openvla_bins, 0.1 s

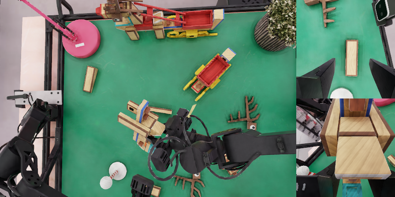R 9 99 647, -81 -14 57, 49 -68 54, 31. L -9 318 705, 40 9 91, -26 96 2, 49. Camera 822, -13 -5 -99

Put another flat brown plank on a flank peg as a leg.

128 128 128 128 128 128 54 131 130 139 126 127 127 160
